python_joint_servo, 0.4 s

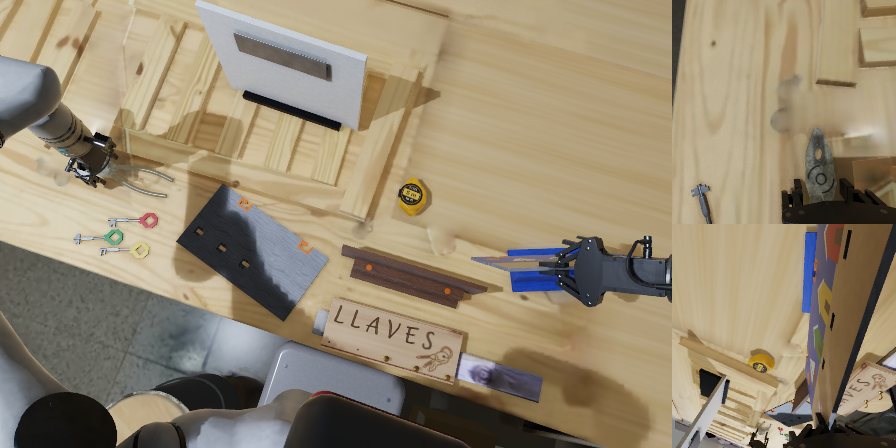R joints 59 45 -160 -59 -16 -80 231, 338 -202 196, -5 70 -71, -91 -33 -26, 5. L joints -34 -56 135 50 90 69 98, 309 553 22, -1 17 -99, 100 0 -1, 49. Camera 173 51 794, 21 7 -97, 32 -95 0
right.servo_j([1.025, 0.793, -2.788, -1.034, -0.272, -1.402, 4.034])
right.gripper.move(0.005)
left.servo_j([-0.596, -0.969, 2.352, 0.879, 1.572, 1.207, 1.715])
left.gripper.move(0.049)

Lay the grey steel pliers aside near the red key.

right.servo_j([1.150, 0.938, -2.762, -0.763, -0.407, -1.620, 4.208])
right.gripper.move(0.000)
left.servo_j([-0.605, -0.901, 2.337, 0.946, 1.554, 1.252, 1.685])
